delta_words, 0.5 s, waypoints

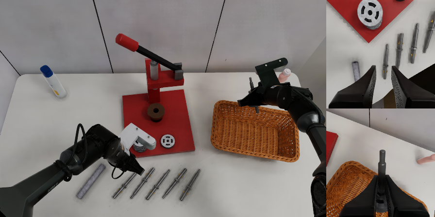R 300 732 449, -11 82 57, 94 -11 33, 10. L -113 785 234, 10 99 9, 82 -3 -57, 24. Camera 927, 0 88 47, 100 0 0

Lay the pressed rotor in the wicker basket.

R right 68 down 14 near 48 tipnear 16 cw 1 tipright 3 close 10 L right 2 down 42 near 21 tipnear 8 cw 3 tipleft 9 open 3
